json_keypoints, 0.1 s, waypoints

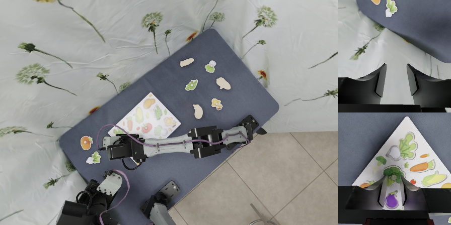R 307 188 28, 42 25 -87, 71 -69 15, 31. L 210 390 237, 39 14 -91, -86 -31 -41, 49. Camera 211 25 964, 9 -7 -99, -63 -78 0
{"right": {"points": [256.1, 157.5, 132.1, 288.7, 205.1, 23.8, 325.1, 170.1, 31.4]}, "left": {"points": [163.2, 374.1, 345.8, 180.4, 379.8, 222.2, 239.7, 401.1, 250.9]}}

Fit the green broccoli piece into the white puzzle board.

{"right": {"points": [257.0, 154.3, 157.8, 289.7, 204.0, 50.2, 327.8, 166.1, 58.0]}, "left": {"points": [162.8, 372.8, 345.3, 180.2, 379.5, 221.8, 239.8, 401.2, 251.1]}}
